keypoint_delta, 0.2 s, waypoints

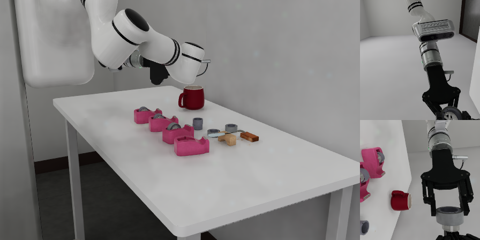R 32 197 1248, 4 17 98, 1 -99 17, 3. L -13 198 1254, 75 -3 -66, 0 100 -5, 41. Camera 440, 0 29 96, 100 0 0

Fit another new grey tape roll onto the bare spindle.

R495501499501497501501506500 L500500500500459502500541498
